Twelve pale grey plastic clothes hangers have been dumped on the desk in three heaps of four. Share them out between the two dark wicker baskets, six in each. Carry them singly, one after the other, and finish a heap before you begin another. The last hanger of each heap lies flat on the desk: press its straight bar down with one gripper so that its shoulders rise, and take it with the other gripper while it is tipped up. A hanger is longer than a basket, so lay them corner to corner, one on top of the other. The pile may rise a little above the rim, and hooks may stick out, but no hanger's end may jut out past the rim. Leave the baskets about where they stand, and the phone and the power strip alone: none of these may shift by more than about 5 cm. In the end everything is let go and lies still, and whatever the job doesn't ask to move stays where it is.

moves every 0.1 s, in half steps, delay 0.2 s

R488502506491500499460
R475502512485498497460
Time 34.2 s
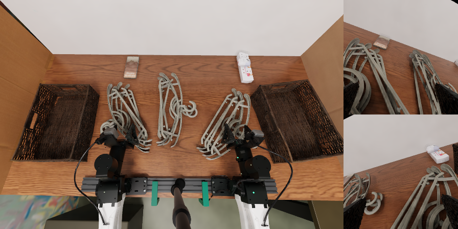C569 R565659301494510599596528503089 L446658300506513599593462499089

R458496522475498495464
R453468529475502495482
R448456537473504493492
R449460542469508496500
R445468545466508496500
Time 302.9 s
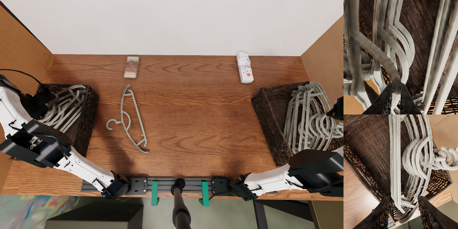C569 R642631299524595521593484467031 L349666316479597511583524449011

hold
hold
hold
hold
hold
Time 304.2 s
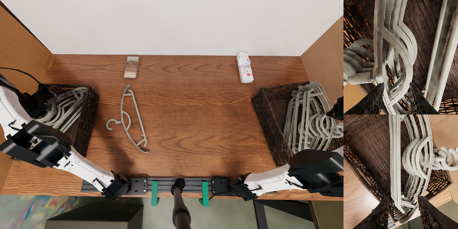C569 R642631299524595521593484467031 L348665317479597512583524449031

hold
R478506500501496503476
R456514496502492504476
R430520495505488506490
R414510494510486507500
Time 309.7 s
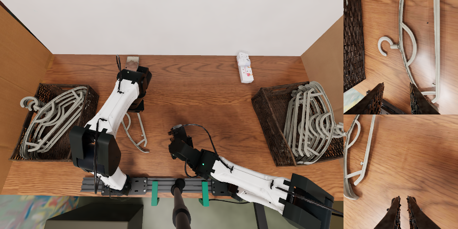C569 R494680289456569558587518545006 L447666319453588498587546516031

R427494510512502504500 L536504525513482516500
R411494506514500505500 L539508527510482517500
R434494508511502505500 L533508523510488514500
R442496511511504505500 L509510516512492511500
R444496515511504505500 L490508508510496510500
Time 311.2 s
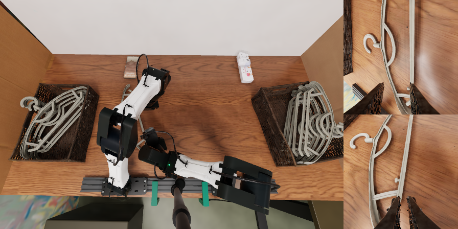C569 R468686291452562562585515550006 L457673323448585495582551527031

R489494516 L492492502505500503500
R491492516 L494492501
R491490516 L497490501
R491490516 L499490502
R491490516 L500494500
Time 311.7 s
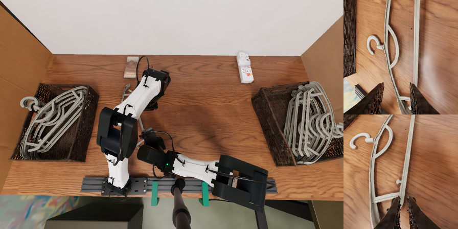C569 R467687291452562562585515551006 L455673323445583496580554527031

R495492514
R500496510
R503500507
R499500504
R501500503
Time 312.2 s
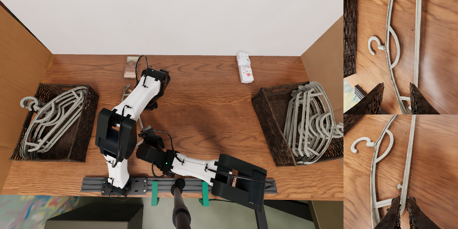C569 R465686293452561563585515550006 L455672323445584497580553528031

hold
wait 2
R486500513494500498500
R473500528491500496500
R458506539483500496500
R455514537479498495500
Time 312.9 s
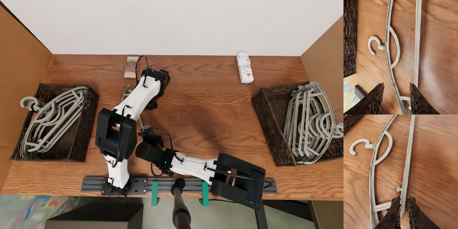C569 R464685295453561564586515549006 L455672323445584496580553528031

R457518531479496495500
R468516514484496499500
R478522504487496501500
R485530497488496499500
R488534499487496498500
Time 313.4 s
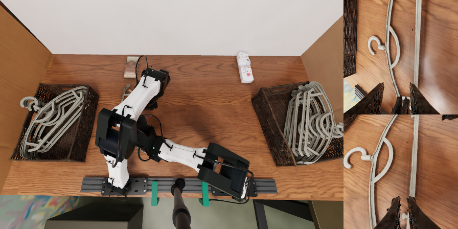C569 R456686304456567559587516547006 L455672323445584496580553528031

R491532499490498498500
R493522495491498499500
R499520494493498500500
R502520494493498500500
R506524495493498500500
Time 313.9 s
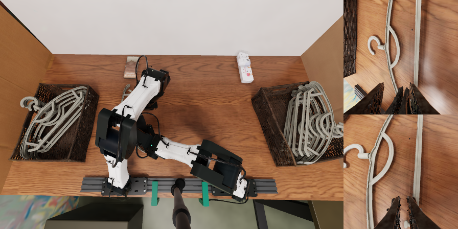C569 R455691305457570557587516547006 L455672323446584496580553528031

R506528495493498500500
R507526490493498500500
R509528487492498497500
R510526485492498497500
R510526485492498497500
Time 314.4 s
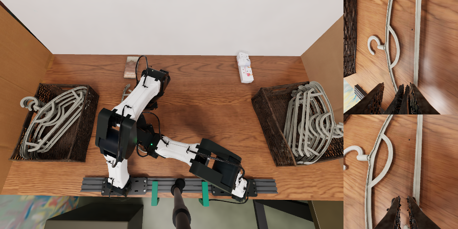C569 R455691306456569557587517546006 L455672323446584496580553528031

R510526485492498497500
R510526485493498495500
R511524488493498495500
R507518490
R505510493
R502504497
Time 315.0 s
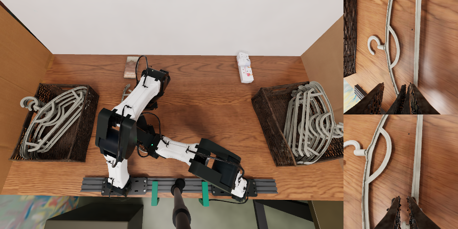C569 R456694305456571555587517547006 L455672323446584496580553528031

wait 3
R504504501
R507508500
R509512501
R509510504
R507508507
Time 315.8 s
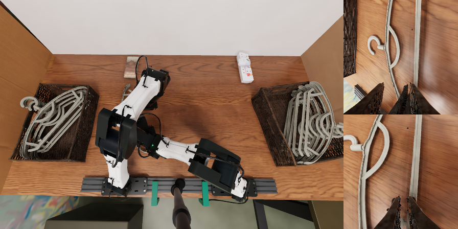C569 R457696304457572554587517547006 L455672323446584496580553528031

R509510508
R512514508
R514516505
R517520504
R517522504
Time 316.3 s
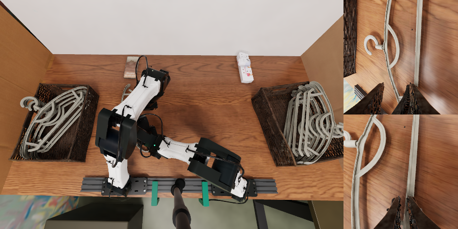C569 R458696305455571555587519546006 L455672323446584496580553528031

R516522501
R514520500
R513520499
R511520498
R509518497
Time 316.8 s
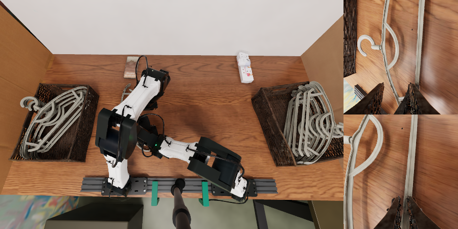C569 R458697306455570556587519546006 L455672323446584496580553528031

R509518497
R509516497
R506514495
R505514496
R505512496
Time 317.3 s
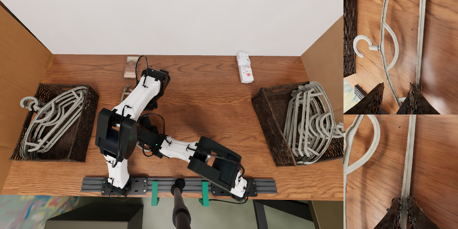C569 R459697306455570556587519546006 L455672323446584496580553528031

R505512496
R505512496
R505512496
R505510496
R505510496
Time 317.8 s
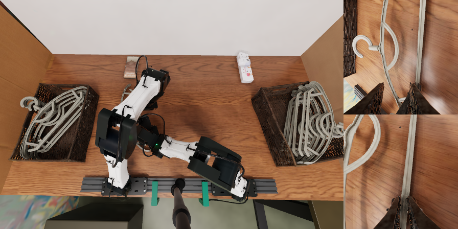C569 R459697306455570556587518547007 L455672323446584496580553528031

R504510498
R504510498
R504508498
R504508498
R504508498
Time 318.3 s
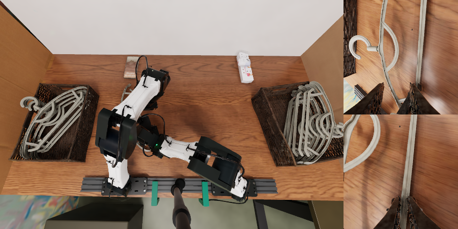C569 R459698306455570556587518547007 L455672323446584496580553528031

R504508498
R504508498
R504508498
R504508498
R504508498
R504508498
R504508498 L490506500500498493500
R504508498 L479512502500498486500
R504508498 L461524500497496473500
R504508498 L450530499493494464500
R504508498 L450544495492496463500
R504508498 L461554490491500467500
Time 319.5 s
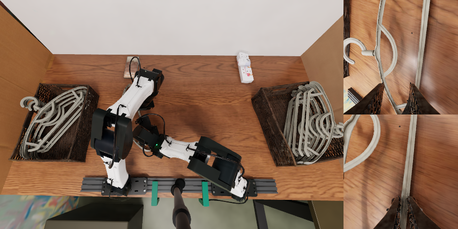C569 R459698306456570556587518547007 L449677324455589495584544533031

R504508498 L475554487491504472500
R504508498 L488534489492506480500
R504508498 L496528492496506485500
R504508498 L496528495498504492500
R504508498 L496530492497504493500
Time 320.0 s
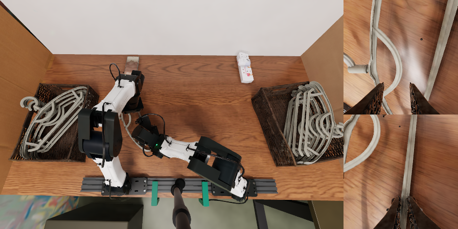C569 R459698306456570556587518547007 L441687324469595492589532533031

R504508498 L493526493
R504508498 L496518495
R504508498 L496516495
R504508498 L498518496
R504508498 L496522495
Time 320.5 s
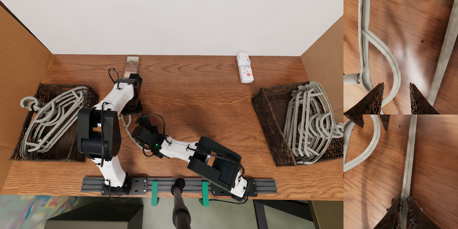C569 R459698306456570556587518547007 L440691323471595492590530532031

R504508498 L495524494
R504508498 L495526494
R504508498 L496522492494500498500
R504508498 L498518492494500498500
R504508498 L500516493494500498500
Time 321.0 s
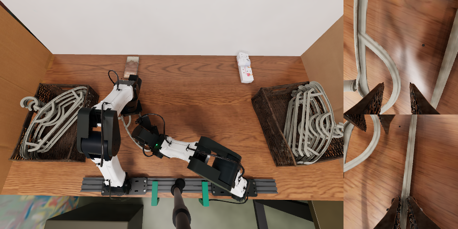C569 R459698306456570556587518547007 L439693323471596493590529533031

R504508498 L500516493494500498500
R504508498 L502516494
R504508498 L500516493
R504508498 L499514494
R504508498 L499512494
R504508498 L501506498
R504508498
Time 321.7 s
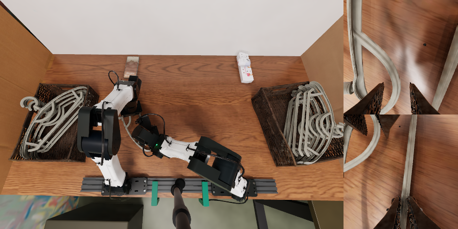C569 R459698306456570556587518547007 L439694322472596491590529532031

R504508498
R504508498
R504508498
R504508498 L500500500500500500468
R504508498 L501500503500500500468
R504508498 L502500501500500500489
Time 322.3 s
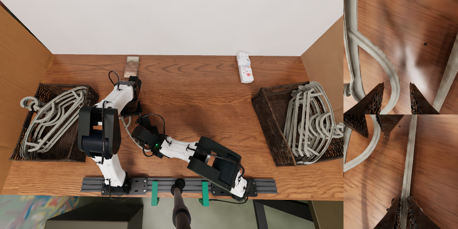C569 R459698306456570556587518547007 L439695322471595491590530532012

R504508498 L503500502501500498489
R504508498 L503500502501500498489
R511494488
R519480479
R529454472500500500511 L502484501
R538428466500500500511 L499470502
R527422475502502504505 L490464508504502505490
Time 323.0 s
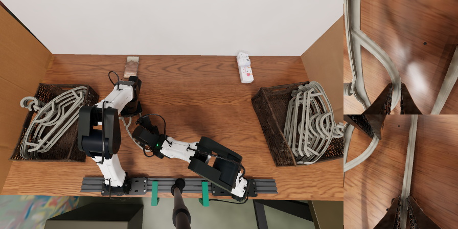C569 R462698305457571555587517547012 L441695322475596490591527532011

R523386482506502509500 L477434516506502512490
R514348487510502517500 L477406518509502511490
R486334503515502527500 L484418523513500509490
R465354512518502534500 L486438524517500507490
R477366508515504527500 L486426520515500506490
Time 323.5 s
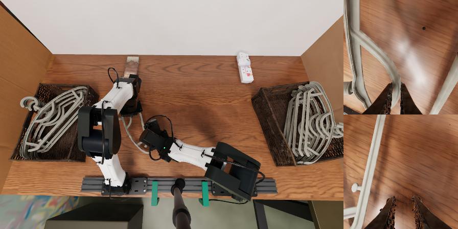C569 R474694298466580549588509546018 L441690320475596485591528530011

R493352503513502524500 L486404513513500506490
R484350509515502527500 L488412521515500506490
R467360516519502533500 L488432524518500505490
R470372516517502529500 L487440515515500506490
R476368513513502526500 L486434510510500507490
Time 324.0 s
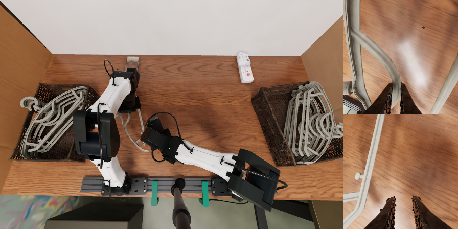C569 R477684297464579550588511546018 L441681322475596487591528531011

R471364517517502529500 L486438513513500506490
R459364520518502534500 L487448518515500506490
R459376520519502533500 L486460513514500507490
R461386517517502529500 L486460513513500506490
R463386515517502529500 L486460510513500506490
